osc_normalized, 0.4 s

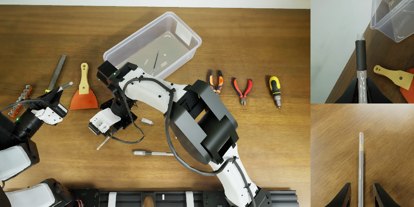R 217 132 39, -43 38 -82, 64 76 1, 25. L 305 281 141, 88 -44 -16, -40 -51 -76, 9. Camera 39 -1 747, 36 -1 -93, 1 -100 1

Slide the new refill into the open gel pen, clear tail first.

[-0.010, -0.003, -0.098, -0.003, -0.001, 0.002, 0.43, 0.000, 0.000, 0.000, 0.000, 0.000, 0.000, 1.00]
